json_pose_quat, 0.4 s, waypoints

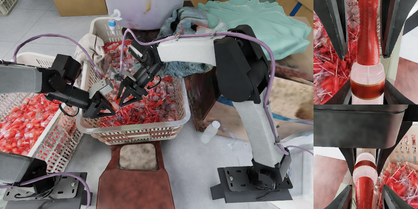R 254 111 454, -48 69 -54, 87 37 -32, 33. L 229 148 433, 2 -74 -67, -88 -33 34, 30. Camera -77 13 912, 56 -5 -82, -4 -100 3
{"right": {"position": [0.254, 0.111, 0.454], "rotation": [0.461, -0.547, -0.686, -0.135], "gripper": 0.033}, "left": {"position": [0.229, 0.148, 0.433], "rotation": [0.341, 0.788, -0.465, 0.217], "gripper": 0.030}}

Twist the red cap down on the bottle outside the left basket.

{"right": {"position": [0.270, 0.087, 0.474], "rotation": [0.457, -0.547, -0.688, -0.137], "gripper": 0.034}, "left": {"position": [0.224, 0.180, 0.432], "rotation": [0.325, 0.813, -0.438, 0.204], "gripper": 0.000}}
